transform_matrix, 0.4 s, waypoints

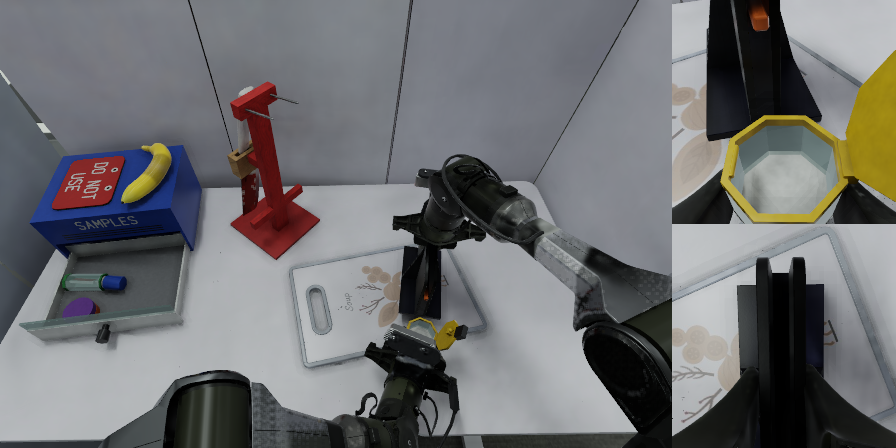R 387 -172 151, 27 -5 -96, -18 -98 0, 20. L 242 -145 57, 81 -37 -47, -41 -91 0, 51. Camera -11 -10 699, 63 2 -78, 1 -100 -2
right matrix: 0.947 -0.178 0.267 0.387 -0.170 -0.984 -0.051 -0.172 0.272 0.003 -0.962 0.151; gripper: 0.020
left matrix: 0.425 -0.413 0.806 0.242 -0.191 -0.911 -0.366 -0.145 0.885 0.001 -0.466 0.057; gripper: 0.051

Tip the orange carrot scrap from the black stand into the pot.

right matrix: 0.944 -0.182 0.277 0.387 -0.174 -0.983 -0.053 -0.174 0.282 0.002 -0.959 0.157; gripper: 0.000
left matrix: 0.416 -0.408 0.813 0.242 -0.188 -0.913 -0.362 -0.145 0.890 -0.002 -0.456 0.058; gripper: 0.011
